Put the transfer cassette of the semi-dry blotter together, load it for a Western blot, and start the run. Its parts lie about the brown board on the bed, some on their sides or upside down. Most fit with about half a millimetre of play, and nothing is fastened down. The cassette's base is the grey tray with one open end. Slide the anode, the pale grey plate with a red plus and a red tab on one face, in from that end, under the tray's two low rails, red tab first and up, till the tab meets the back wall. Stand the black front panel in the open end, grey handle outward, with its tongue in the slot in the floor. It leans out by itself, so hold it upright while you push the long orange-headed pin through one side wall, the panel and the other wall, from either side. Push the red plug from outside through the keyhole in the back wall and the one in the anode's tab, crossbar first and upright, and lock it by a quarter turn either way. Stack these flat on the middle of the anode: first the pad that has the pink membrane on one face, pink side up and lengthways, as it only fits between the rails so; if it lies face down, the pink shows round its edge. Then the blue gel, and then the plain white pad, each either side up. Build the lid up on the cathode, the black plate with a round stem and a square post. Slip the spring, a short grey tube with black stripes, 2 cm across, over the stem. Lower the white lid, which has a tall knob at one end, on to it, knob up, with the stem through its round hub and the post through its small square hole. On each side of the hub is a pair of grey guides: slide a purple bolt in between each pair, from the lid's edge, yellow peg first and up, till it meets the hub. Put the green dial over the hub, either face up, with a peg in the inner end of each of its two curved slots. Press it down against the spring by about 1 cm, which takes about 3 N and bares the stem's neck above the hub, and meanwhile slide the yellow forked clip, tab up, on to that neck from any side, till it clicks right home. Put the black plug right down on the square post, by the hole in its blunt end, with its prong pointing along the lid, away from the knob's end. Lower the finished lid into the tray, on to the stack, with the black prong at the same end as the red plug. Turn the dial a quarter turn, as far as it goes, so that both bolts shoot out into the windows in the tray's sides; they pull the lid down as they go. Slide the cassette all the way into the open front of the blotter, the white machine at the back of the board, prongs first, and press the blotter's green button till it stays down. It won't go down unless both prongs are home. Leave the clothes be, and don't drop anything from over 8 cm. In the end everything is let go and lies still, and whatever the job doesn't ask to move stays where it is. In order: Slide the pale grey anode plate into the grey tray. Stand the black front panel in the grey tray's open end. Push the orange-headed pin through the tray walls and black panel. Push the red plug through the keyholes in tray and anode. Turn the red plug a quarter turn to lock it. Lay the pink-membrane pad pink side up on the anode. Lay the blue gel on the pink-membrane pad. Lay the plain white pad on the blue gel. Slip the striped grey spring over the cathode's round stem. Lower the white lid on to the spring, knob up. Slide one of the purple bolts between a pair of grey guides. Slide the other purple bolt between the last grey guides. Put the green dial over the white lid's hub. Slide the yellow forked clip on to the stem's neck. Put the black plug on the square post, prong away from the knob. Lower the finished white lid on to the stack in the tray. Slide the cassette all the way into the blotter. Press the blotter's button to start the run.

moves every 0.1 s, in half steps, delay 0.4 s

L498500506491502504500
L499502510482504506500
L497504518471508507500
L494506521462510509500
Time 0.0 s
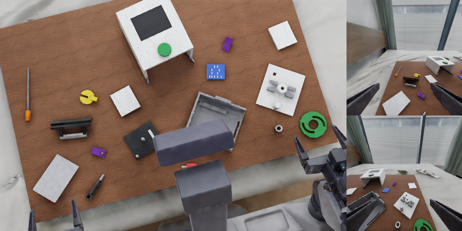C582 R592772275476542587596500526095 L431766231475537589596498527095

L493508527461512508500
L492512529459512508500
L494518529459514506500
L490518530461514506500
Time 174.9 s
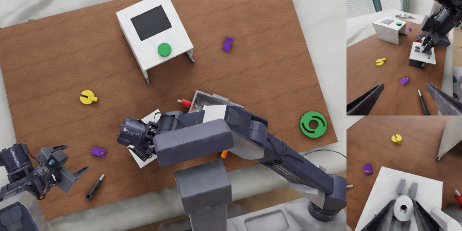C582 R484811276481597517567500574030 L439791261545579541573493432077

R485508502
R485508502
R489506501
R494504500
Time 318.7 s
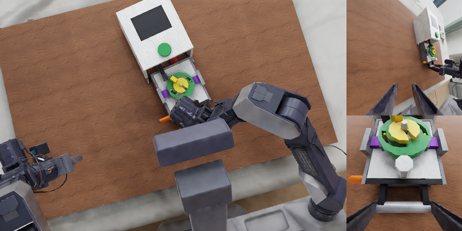C582 R520822290489597523590500543082 L439791261552578534578440520026

R496498507
R492498514
R488498520
R486500523
R482500528
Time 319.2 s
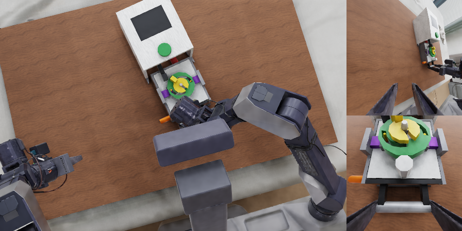C582 R520822290489597523590499544082 L439791261552578534578440520026

R481498532
R480500536
R480500536
R479500538
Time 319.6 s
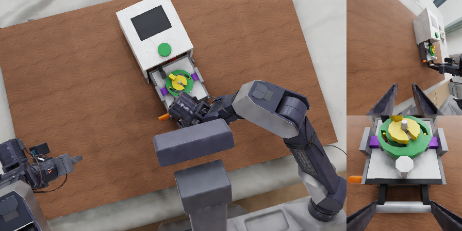C582 R518821293490597522590499544082 L439791261552578534578440520026

R479500538
R479500540
R479500540
R479500540
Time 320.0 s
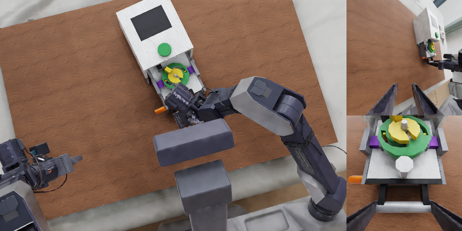C582 R515821299490597522590499545082 L439791261552578534578440520026

R479500538
R479500538
R481500538
R486500527
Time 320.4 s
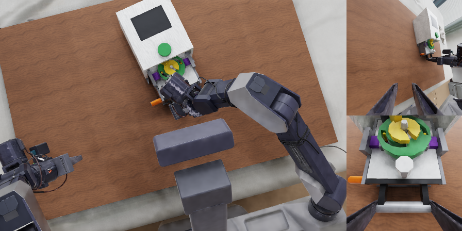C582 R512821305490597522590499544082 L439791261552578534578440520026

R488500522
R488500522
R488500520
R488500520
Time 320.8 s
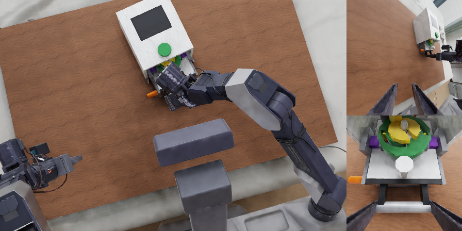C582 R510821310490597522590499544082 L439791261552578534578440520026

R490500516
R489498518
R488500520
R488500520
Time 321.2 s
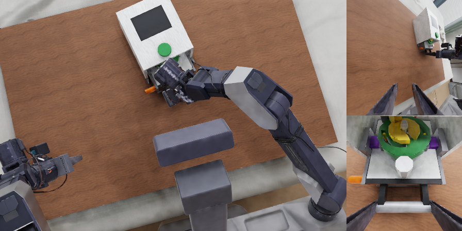C582 R509822313490597522590499544082 L439791261552578534578440520026

R488500520
R492500514
R495500511
R495500509
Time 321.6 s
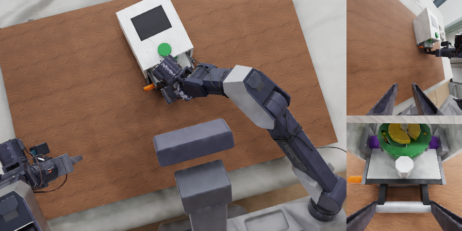C582 R507822315490597522590499544082 L439791261552578534578440520026

R495500509
R496500507
R496498507
R496498507
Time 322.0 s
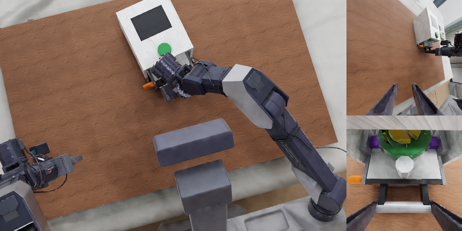C582 R507822316490597522590499544082 L439791261552578534578440520026

R497500505
R497500503
R499498504
R499498504
hold
R500502500
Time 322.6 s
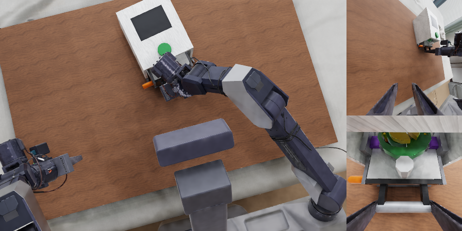C582 R506822317490597523590499544082 L439791261552578534578440520026

R501506498
R501506498502500501514
R501504498500498500513
R503504497498498499511
R514514479493496494500
R513520475491496494500
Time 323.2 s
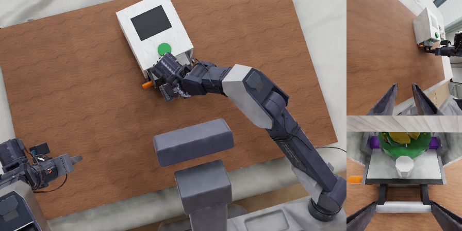C582 R506822317489597524590499544083 L439791261552578534578440520026

R513520475490496491500
R509514482493496494500
R503510488
R502504492
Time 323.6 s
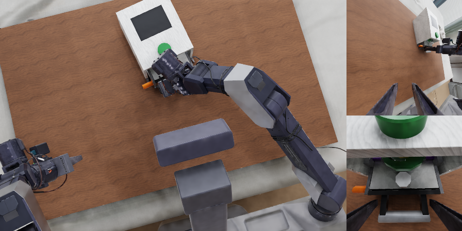C582 R505820320486595527591501543093 L439791261552578534578440520026

R502482492
R503460490
R499440496502502507500
R495430503507504514500
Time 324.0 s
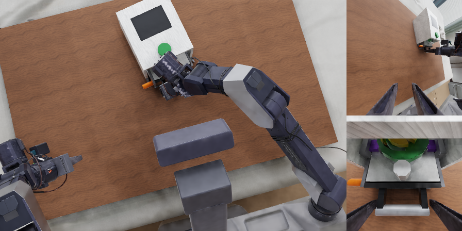C582 R507822318488596524590500544093 L439791261552578534578440520026

R486416527509506519460
R478406550510508523460
R467408570510510525460
R467416578510508523460
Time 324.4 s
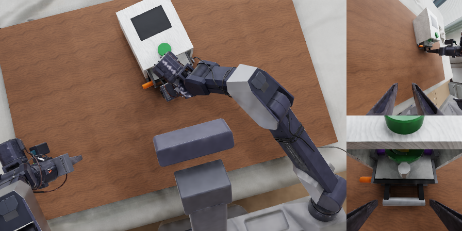C582 R507814317486596525590502543093 L439791261552578534578440520026

R472446565507506519460
R480476544505504512468
R486494529504504507484
R490496522502502507500
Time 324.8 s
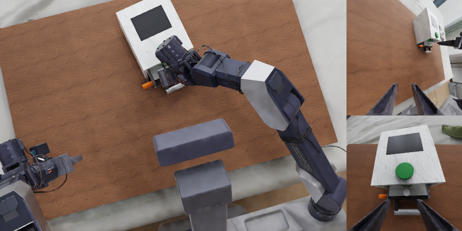C582 R501798326473591531591513540040 L439791261552578534578440520026

R493494519502502507500
R495492519503502505500
R494494515501502504500
R494502513502502507500
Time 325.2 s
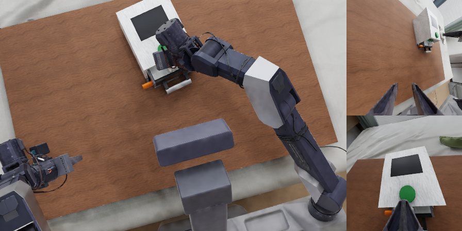C582 R497792335466587535590520538000 L439791261552578534578440520026

R497510512502504507500
R499512510502504509500
R499506510502504507500
R503502505
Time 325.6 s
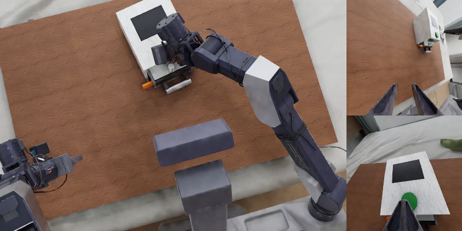C582 R495790338462585538590524537000 L439791261552578534578440520026

R501498502
hold
hold
R502510501
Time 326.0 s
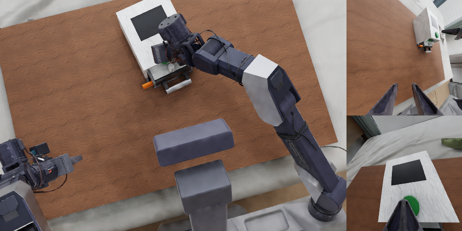C582 R495792339460583539589527536000 L439791261552578534578440520026

R502522499
R504528499
R504526499
R502522499501498498500
R502520499
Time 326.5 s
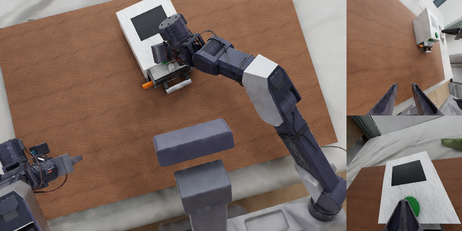C582 R495794339459582540589527536000 L439791261552578534578440520026

R501518498
R501514498
R502516499
R502518499
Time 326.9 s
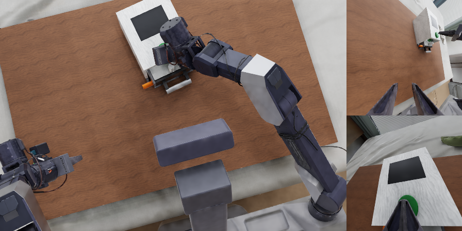C582 R495797339460582540590527536000 L439791261552578534578440520026

R502518499
R502514499
R502512499
R502510499
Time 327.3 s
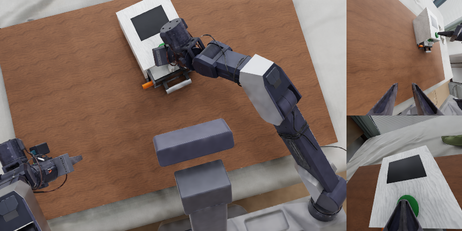C582 R495798339459582540589527536000 L439791261552578534578440520026

R502510499
R502508499
R502506499
R502504499
R502504499
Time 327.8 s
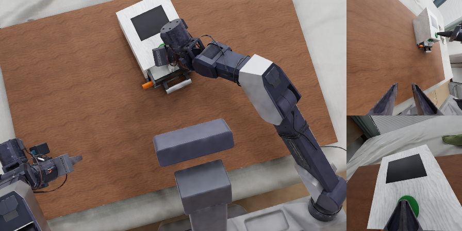C582 R495799339459582540589527536000 L439791261552578534578440520026

R502504499
R502504499
R502504499
R502504499
R502504499
R502504499
R501504498
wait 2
R501480498
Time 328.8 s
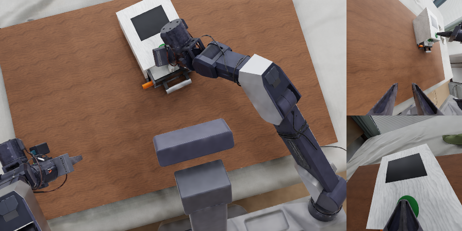C582 R495800339459582540589527536000 L439791261552578534578440520026

R501458498
R508440494498502501500
R512424493499504504500
R530428487501504504540
R544438481500504506540
R557454472499504504540
R561458475501506504540
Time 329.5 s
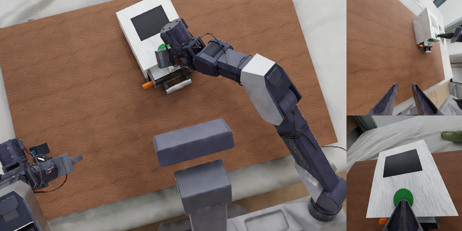C582 R499798336465587535591523535000 L439791261552578534578440520026

R560458477503506505540
R558460476503504505535
R534464488502502507519
R534466488502502507507
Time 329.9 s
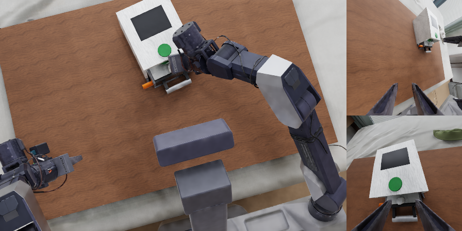C582 R509794330467589532592522533051 L439791261552578534578440520026

R544470481502504507500
R559474472503504505500
R534468488507502506500
R534470488505502505500
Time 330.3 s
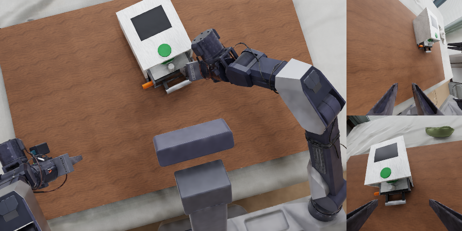C582 R520792324469590531593521531093 L439791261552578534578440520026

R543474480503504505500
R559478472
R534474488504502507500
R534474490505502505500
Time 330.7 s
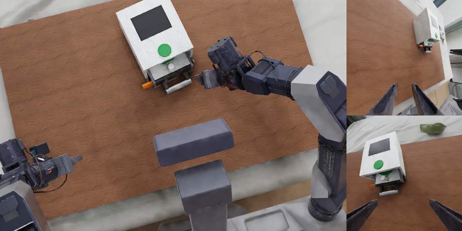C582 R530792319471591529593520530093 L439791261552578534578440520026

R544478483503502505500
R557482472
R534476488505504505500
R534476490505504505500
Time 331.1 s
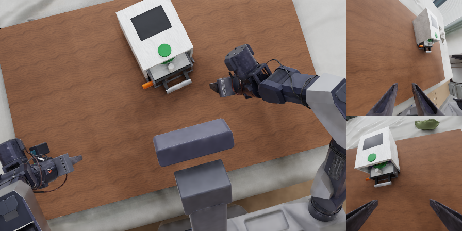C582 R541792313473592527594519528093 L439791261552578534578440520026

R543480485505504505500
R559484474503504503500
R534480488505502503500
R529480493505504503500
